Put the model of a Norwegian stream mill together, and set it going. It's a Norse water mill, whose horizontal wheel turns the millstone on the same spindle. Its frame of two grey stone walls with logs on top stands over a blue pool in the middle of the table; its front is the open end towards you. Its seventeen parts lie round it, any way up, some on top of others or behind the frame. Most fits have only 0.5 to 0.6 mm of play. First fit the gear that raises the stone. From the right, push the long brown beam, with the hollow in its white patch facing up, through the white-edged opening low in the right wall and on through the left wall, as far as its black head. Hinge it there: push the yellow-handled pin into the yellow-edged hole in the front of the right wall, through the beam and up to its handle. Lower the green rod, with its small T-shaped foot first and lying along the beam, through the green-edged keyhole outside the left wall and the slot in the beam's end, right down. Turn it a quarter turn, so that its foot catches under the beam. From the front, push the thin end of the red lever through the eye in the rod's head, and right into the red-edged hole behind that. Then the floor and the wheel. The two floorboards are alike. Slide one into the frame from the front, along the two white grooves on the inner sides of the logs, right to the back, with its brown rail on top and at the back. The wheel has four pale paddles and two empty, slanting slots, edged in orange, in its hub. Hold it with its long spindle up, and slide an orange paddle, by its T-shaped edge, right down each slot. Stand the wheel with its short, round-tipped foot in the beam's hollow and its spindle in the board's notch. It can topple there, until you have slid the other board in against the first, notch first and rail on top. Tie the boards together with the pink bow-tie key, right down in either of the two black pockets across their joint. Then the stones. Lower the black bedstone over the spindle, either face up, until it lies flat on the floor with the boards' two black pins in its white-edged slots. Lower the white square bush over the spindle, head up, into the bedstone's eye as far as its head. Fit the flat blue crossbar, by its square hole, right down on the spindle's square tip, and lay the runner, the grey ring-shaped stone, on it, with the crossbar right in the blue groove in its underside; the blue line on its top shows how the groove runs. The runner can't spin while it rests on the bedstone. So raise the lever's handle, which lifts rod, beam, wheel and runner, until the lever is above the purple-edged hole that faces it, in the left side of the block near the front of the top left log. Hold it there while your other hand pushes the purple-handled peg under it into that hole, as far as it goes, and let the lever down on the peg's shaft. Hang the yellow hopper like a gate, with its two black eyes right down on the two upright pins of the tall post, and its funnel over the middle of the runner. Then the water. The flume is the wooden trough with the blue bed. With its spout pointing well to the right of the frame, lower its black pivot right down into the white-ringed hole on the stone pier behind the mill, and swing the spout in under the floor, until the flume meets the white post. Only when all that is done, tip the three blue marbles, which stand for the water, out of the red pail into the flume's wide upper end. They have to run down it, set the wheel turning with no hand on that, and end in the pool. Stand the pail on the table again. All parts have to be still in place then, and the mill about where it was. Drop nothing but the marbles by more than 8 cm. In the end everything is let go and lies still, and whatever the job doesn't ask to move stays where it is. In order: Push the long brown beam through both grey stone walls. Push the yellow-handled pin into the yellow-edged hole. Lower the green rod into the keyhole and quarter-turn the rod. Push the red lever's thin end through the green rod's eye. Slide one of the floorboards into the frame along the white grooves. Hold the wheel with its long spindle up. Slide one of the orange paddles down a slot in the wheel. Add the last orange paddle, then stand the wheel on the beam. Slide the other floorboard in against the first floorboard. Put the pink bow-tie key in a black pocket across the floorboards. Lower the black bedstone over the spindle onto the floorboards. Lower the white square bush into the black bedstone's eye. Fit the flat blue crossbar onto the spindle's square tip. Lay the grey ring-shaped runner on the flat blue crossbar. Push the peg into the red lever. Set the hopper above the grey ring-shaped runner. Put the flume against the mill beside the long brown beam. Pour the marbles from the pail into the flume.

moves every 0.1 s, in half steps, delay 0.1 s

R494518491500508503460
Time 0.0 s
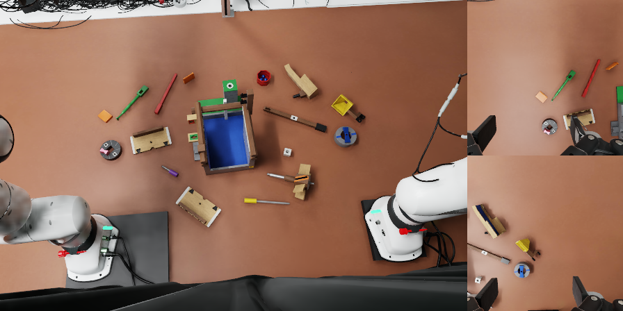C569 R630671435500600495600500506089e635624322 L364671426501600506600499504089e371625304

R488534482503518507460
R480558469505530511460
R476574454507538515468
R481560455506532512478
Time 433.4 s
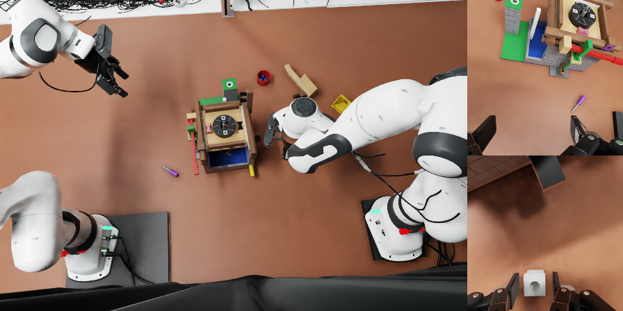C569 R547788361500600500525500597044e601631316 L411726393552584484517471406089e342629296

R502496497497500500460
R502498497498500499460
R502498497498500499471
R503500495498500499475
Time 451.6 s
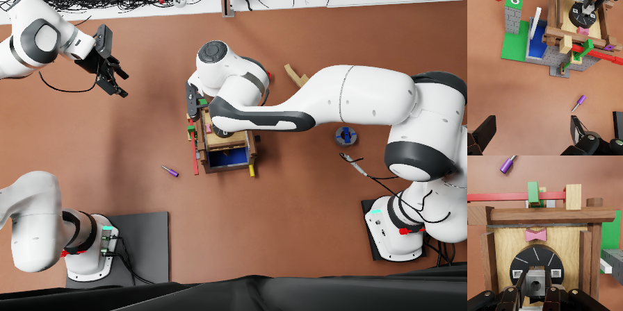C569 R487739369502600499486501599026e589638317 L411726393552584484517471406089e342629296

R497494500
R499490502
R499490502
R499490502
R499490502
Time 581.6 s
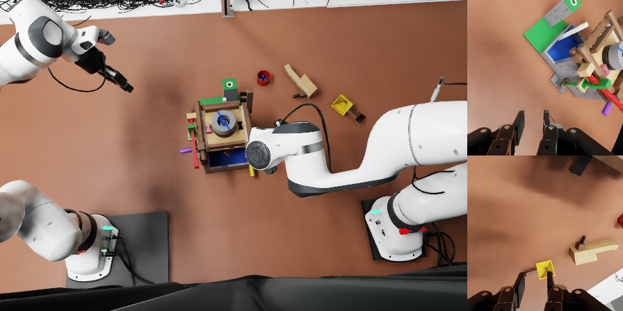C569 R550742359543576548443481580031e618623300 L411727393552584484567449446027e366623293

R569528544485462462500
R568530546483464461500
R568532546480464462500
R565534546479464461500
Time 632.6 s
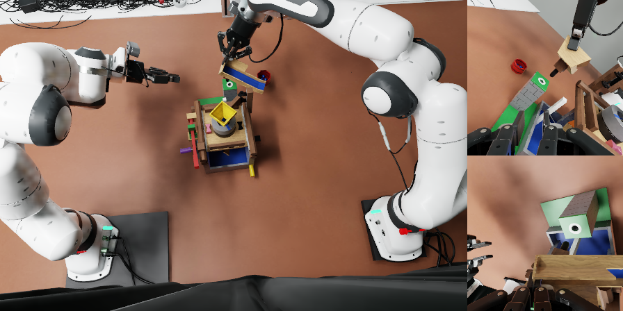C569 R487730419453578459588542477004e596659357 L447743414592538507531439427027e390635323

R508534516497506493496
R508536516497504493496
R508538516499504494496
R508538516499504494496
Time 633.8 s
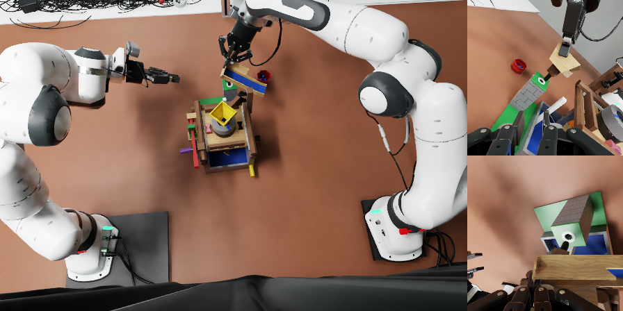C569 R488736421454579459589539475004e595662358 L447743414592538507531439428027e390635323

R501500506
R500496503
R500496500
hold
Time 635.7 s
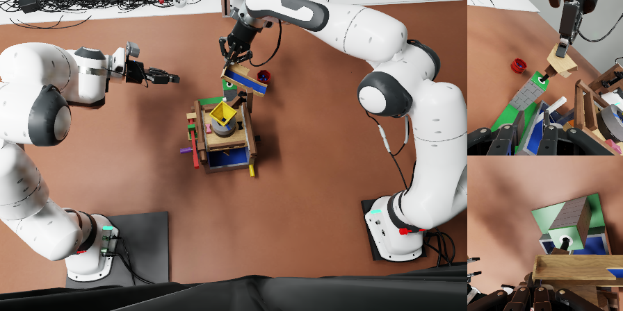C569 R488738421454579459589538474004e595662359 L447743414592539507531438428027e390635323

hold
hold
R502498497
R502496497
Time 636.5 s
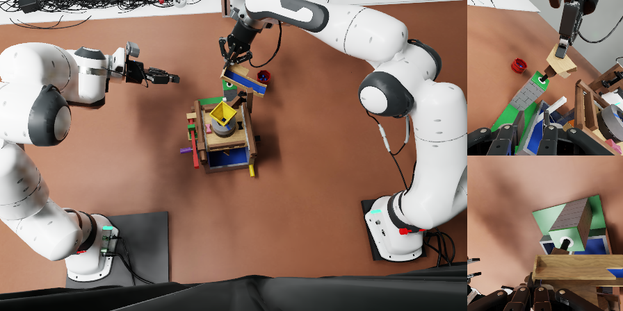C569 R488738421454579460589539475004e596662358 L447743414592539507531439428027e390635323

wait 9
R499502502
R499504502
R499506502
R497508500
R497510500
R497514500
R497516500
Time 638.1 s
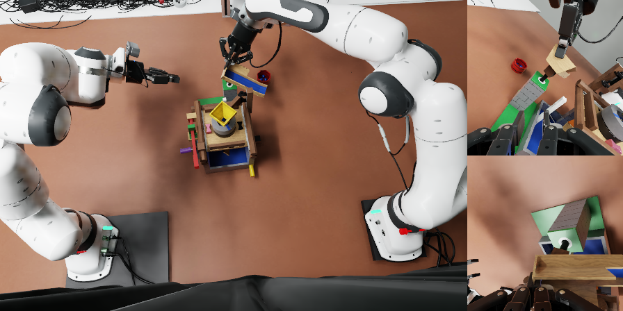C569 R489738421454580460589538475004e596661358 L447743414592539507531439428027e390635322

R496516502
R497514500
R497512500
R499510502
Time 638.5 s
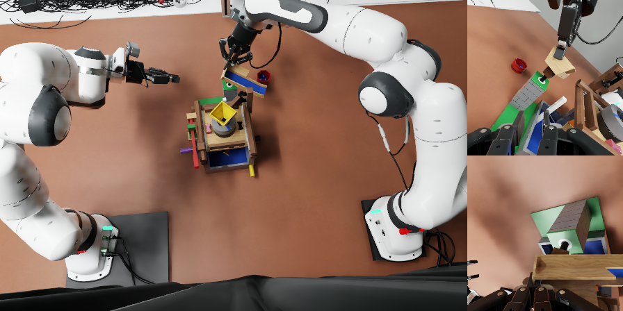C569 R488739421454580460589538475004e595662358 L447743414592539507531439428027e390635322

R499510502
R499510502
R499508502
R499506502
hold
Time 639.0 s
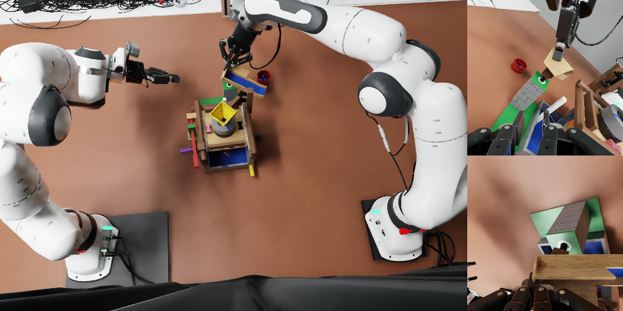C569 R488741421454580460589538475004e595662358 L447743414592539507531439428027e390635322

hold
R497496500
R497496500
R497496500
R499496502
R499496502
R499496502
R499496502
R497502500
R497506500
R498512499
R498518499
R498518499
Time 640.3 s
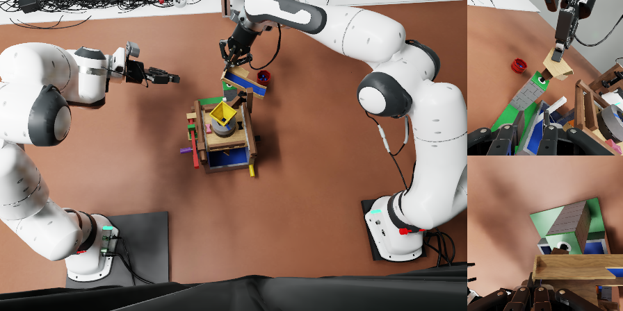C569 R488741421454579460589538475004e595662359 L447743414592539507531439428027e390635322

R498520499
R498522499
R498522499
R498524499
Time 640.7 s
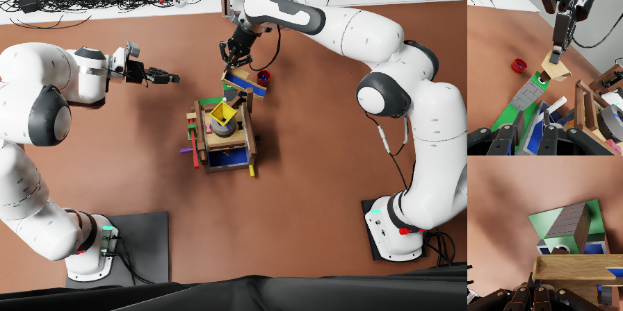C569 R488743421454579460589538475004e595663359 L447743414592539507531439428027e390635322

R498520499
R498514499
R498510499
R498506499
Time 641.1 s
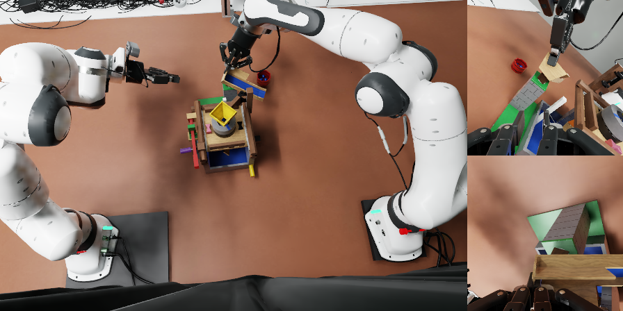C569 R488745421454579460589538475004e595664359 L447743414592539507531439428027e390635322

R498506499
R498504499
R498504499
R498504499
R498504499
R500504497
R500504497
R500504497
R502504497
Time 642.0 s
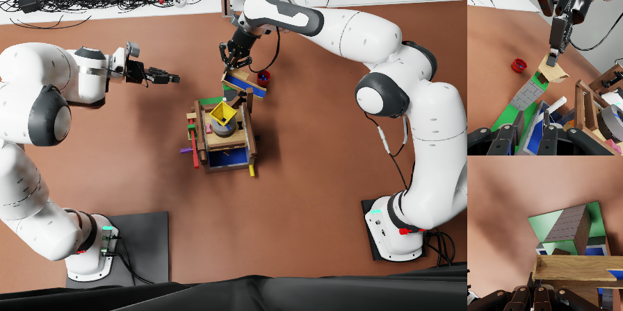C569 R488745422454579460589539474004e595664359 L447743414592539507531439428027e390635322

R502504497
R502504497501504498496
R502504497501508498496
R503502500501516498496
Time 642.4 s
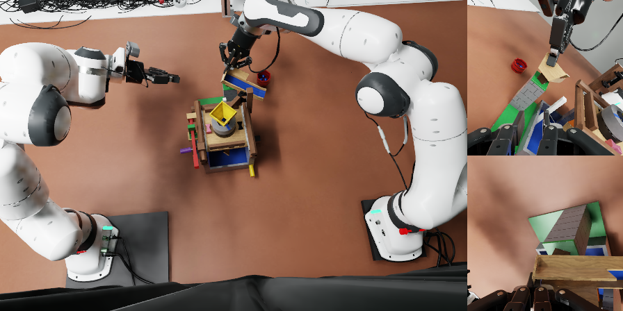C569 R488745422453579461588539474004e595663359 L447743414592539507531439428027e390635322

R504502501498522499496
R504502501498530499496
R505502503498536499496
R505502503500544497496
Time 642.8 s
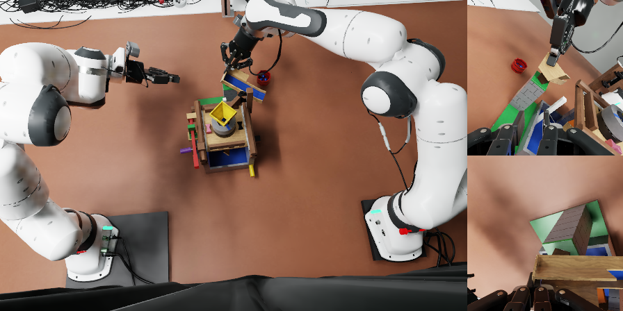C569 R488745422450579466585540466004e597659357 L447743414592539507531439428027e390635322

R505502503500550497496
R508502503500554497496
R508502503500558497496
R508502503500558497496
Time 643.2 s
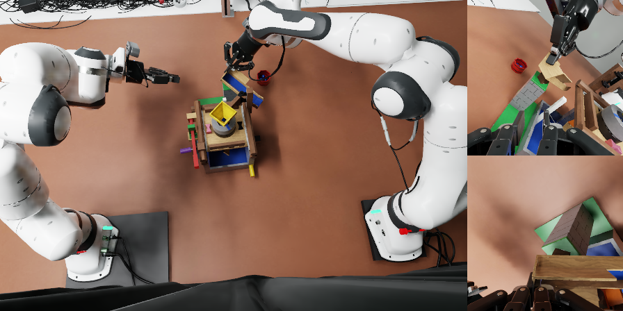C569 R489745423443579478575540448004e599651352 L447743414592539507531439428027e390635322

R508502503498558496496
R509502501497558498496
R509502501497558498496
R509502501497556498496
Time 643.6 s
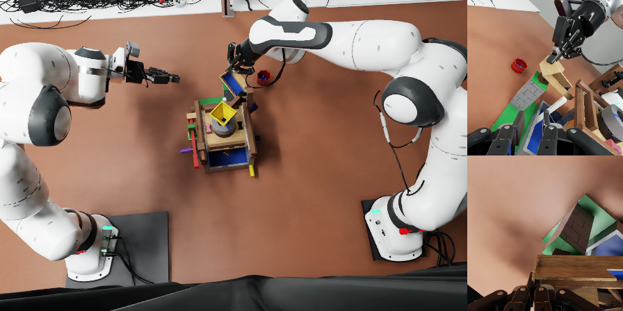C569 R490745423439579496557540429004e600645345 L447743414592539507531439428027e390635322

R507502500497554498496
R507502500496548499496
R506502499496542499496
R504502501493536500496
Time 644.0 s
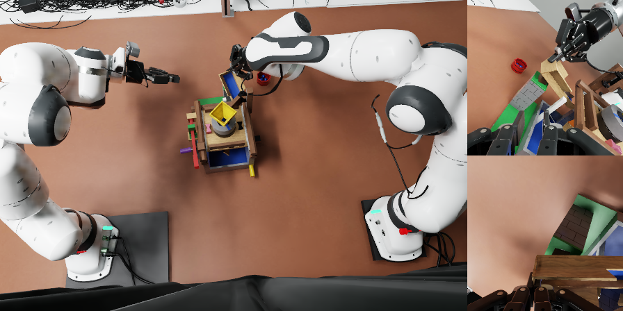C569 R491745423440579513537541417004e599642340 L447743414592539507531439428027e390635322

R503502500493530500496
R503502500493522500496
R500502500493518500496
R500502500493512500496
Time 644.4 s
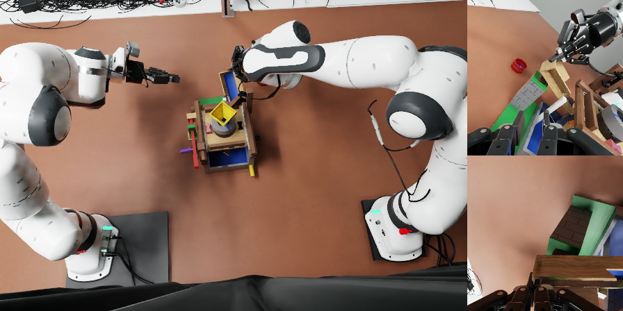C569 R492745423443579521524541412004e598641337 L447743414592539507531439428027e390635322

R498502499493510500496
R498502499494506498496
R498502499494504498496
R498502499494502498496
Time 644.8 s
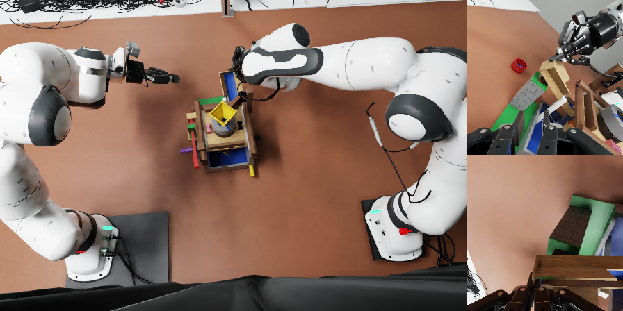C569 R492745423443579523520541411004e597641336 L447743414592539507531439428027e390635322

hold
hold
hold
hold
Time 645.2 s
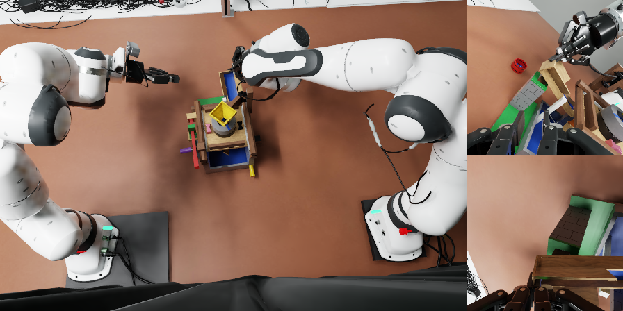C569 R493745424444579524519540410004e597641336 L447743414592539507531439428027e390635322

R497502498
R497502498
R495502497
R495502497
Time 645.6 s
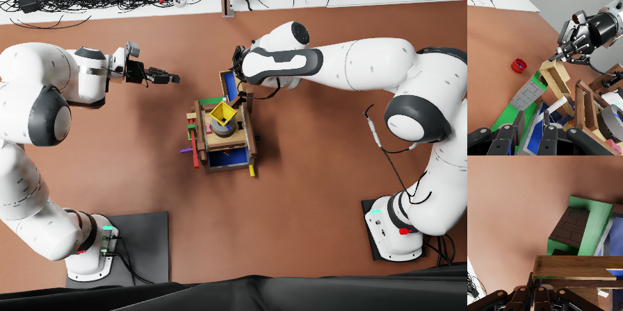C569 R493745424444580522520539410004e597641336 L447743414592539507531439428027e390635322

R495502497
R495502497
R495502497
R497502498499502502496
R497502498
R497502498499504502496
R497502498
R497502498502506501496
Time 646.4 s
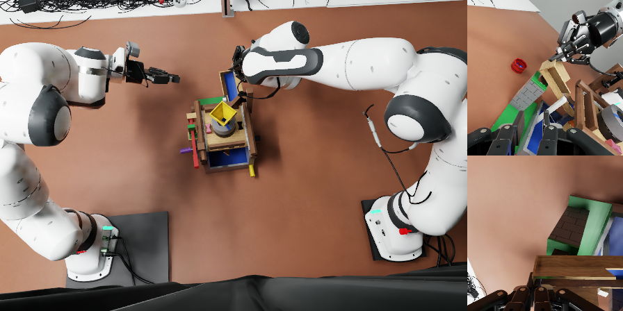C569 R493745424444580522519538410004e597641336 L447743414592539507531439428027e390635322

R497502498502506501496
R497502498502506501496
R498502499502506501496
R500502500503506500496
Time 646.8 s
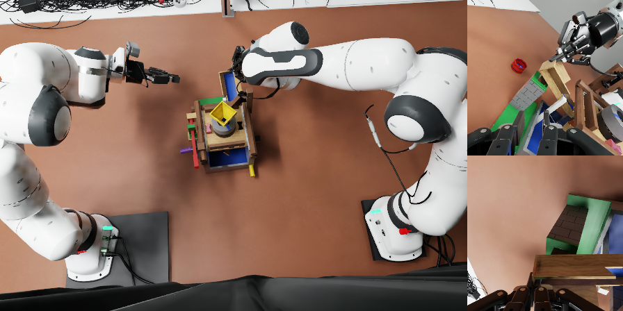C569 R492745423444580522518538409004e597641336 L447743414592539507531439428027e390635322

R500502500503508500496
R500502500503508500496
R500502500503506500496
R503502500503506500496
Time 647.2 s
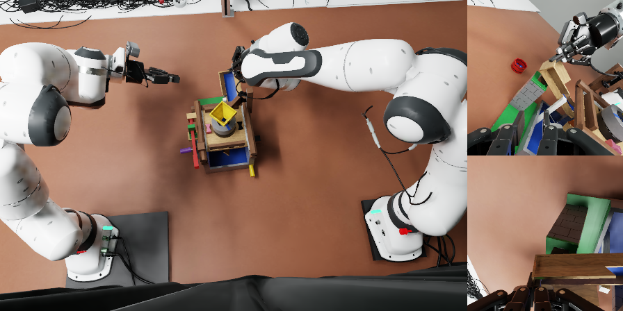C569 R492745423445580523515537408004e596641335 L447743414592539507531439428027e390635322

R503502500504506498496
R503502500504506498496
R503502500504506498496
R503502500504506498496
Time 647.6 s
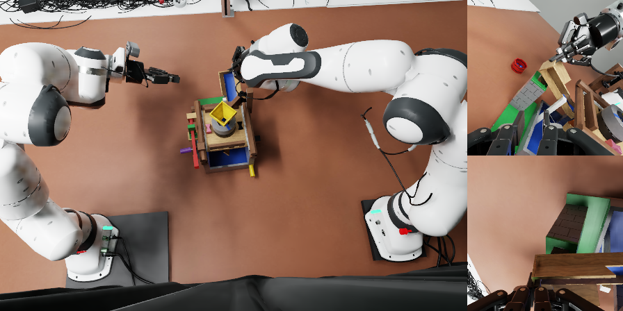C569 R492745423445580524513537408004e596641335 L447743414592539507531439428027e390635322

R503502500504506498496
R503502500504506498496
R503502500504506498496
R503502500504506498496
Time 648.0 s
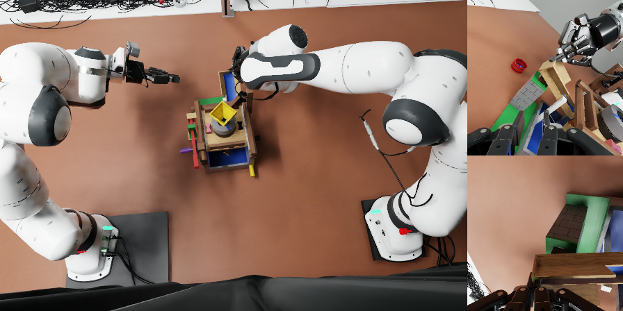C569 R492745423446580526511537408004e595641334 L447743414592539507531439428027e390635322

R503502500504506498496
R503502500503506500496
R504502501503506500496
R504502501504508501496
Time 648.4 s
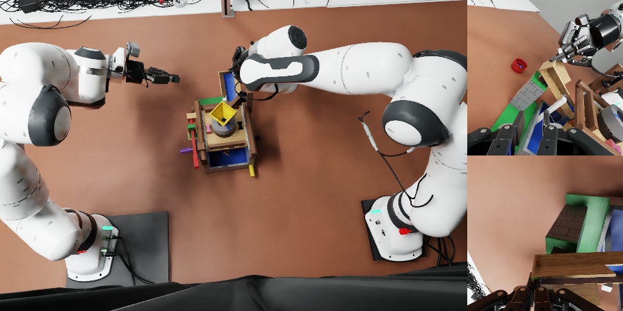C569 R492745423446580526510537408004e595641334 L447743414592539507531439428027e390635322

R504502501504506501496
R503502500503506500496
R503502500503506500496
R503502500503506500496
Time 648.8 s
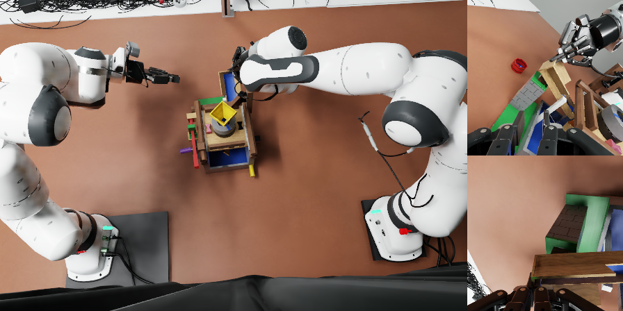C569 R492745423447580527509537408004e595641334 L447743414592539507531439428027e390635322

R503502500503506500496
R503502500
R503502500
R503502500
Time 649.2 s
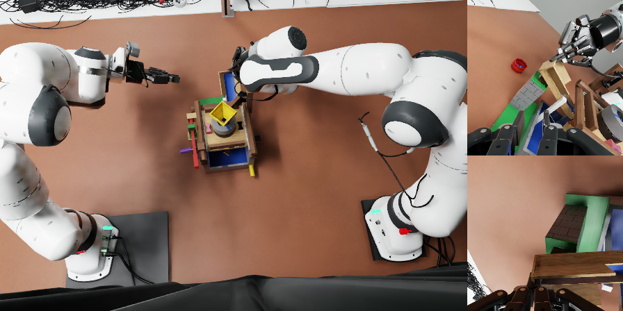C569 R492745423447580527509537408004e595641333 L447743414592539507531439428027e389635322

R503502500
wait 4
R502502501503502500496 L488492489495500507500
R500500500500500500496 L473482479491502513500
R500500500500500500514 L459464461485502524500
R500500500500500500512 L451442448483502532500
R502500501500500500510 L461440451485500524500
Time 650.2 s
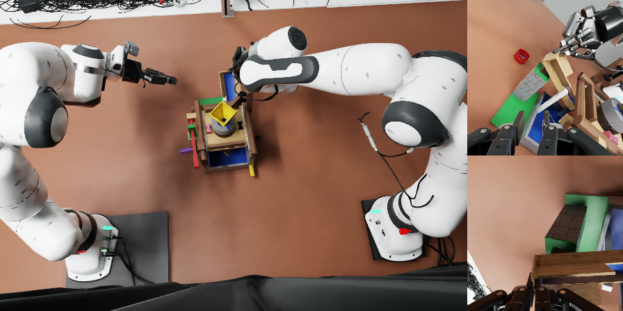C569 R492746423447580527509537407010e595641333 L443743412588547503536437431027e388633320

R509480501 L458434441485500524500
R516458502 L452442429484500526500
R518454498 L452452432485500524500
R529442494 L445452432486500527500
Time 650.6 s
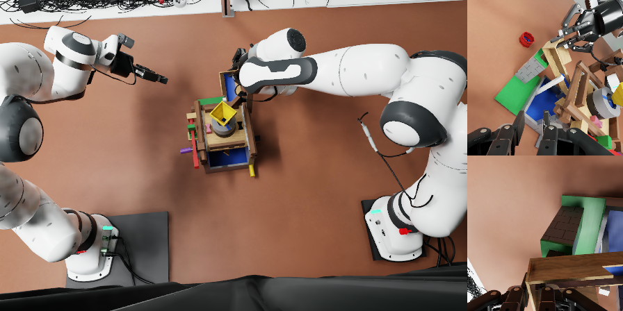C569 R492747422447581526509536407016e595641333 L436735407580560497544438435027e381628310

R539434486 L436454431484500530500
R542438486 L442462437486500527500
R537432479497498505540 L434466444486498527500
R530426475493498510540 L425474447485498528500
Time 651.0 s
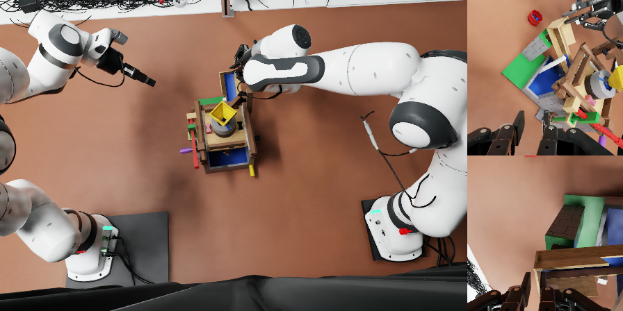C569 R495741422446580527508537407017e598638331 L427729401569572491554441440027e373624301

R523432477492498511540 L430482453486498527500
R536466498490496515540 L435486457487500522500
R546502518490494517536 L440488457486502520500
R555530536490494517526 L443492460486502520500
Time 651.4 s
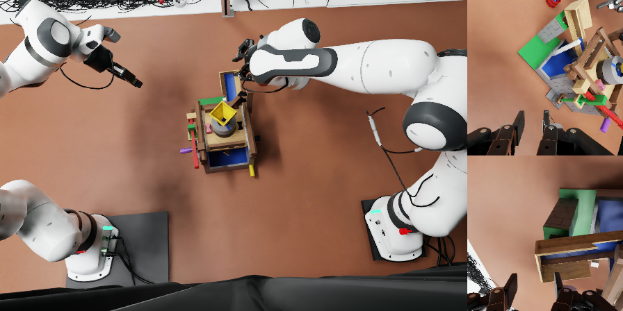C569 R497736420442578524505532406054e602635330 L416727398557581489564447444027e369623296

R560542547490494517516 L463490466489502512500
R556548549490492517506 L480488473491502506500
R550548550491492520500 L493488475494504501500
R546544552492492521500 L497490476496504499500
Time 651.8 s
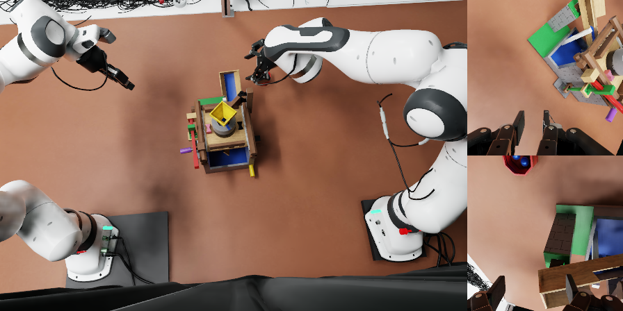C569 R508745425436575517504525403075e605636335 L411728396552585486568450447027e367623294

R544542556491494523500 L499490477496504499500
R546542557491494523500 L499490477496504499500
R546542557491494523500 L498490482
R547542558492494521500 L499492487
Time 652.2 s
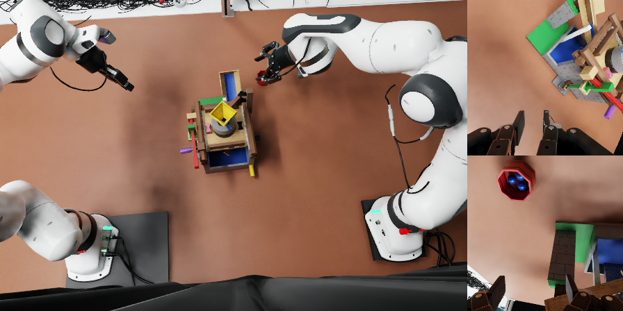C569 R517754430430570509504517402075e607639343 L411727394551585485568449447027e367623294

R549542559492496521500 L500496493
R551544560492496521500 L501500496
R552546559492496521500 L500504497
R553546560492496521500 L501504498
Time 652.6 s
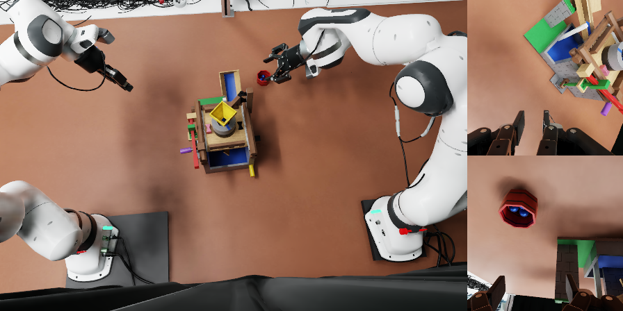C569 R526763436424565503505510401075e610645352 L410726393551584484567449446027e366623293

R547546558492496521500 L501504498
R541542553493496520500 L501504498
R531536549497496518500 L500504500
R523528543500496514500
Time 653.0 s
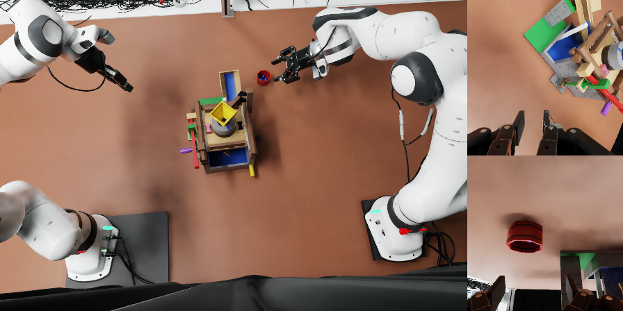C569 R534772440418558497506503400075e614652360 L411726393551584484567449446027e366623293

R516516536502496511500
R505512531501496508500
R499508526503496507500
R495508524503496507500
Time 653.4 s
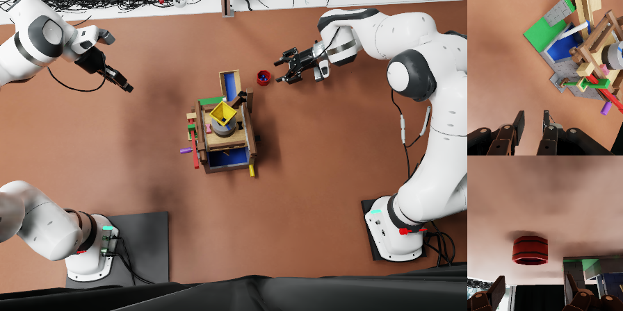C569 R536777443416554495506500400075e615658365 L411726393551584483567449446027e366623293

R497508522503496507500
R499510522503496507500
R501510523503498507500
R501508523503498507500
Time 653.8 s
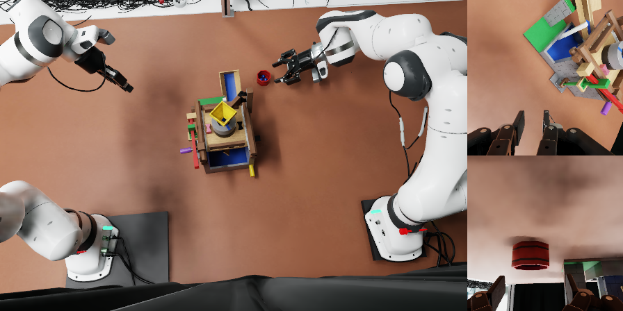C569 R535779443415552493507498400075e615661367 L411726393551584483567449446027e366623293

R502502521503498507500
R502494521504498505500
R503490520505498503500
R503488520505498503500
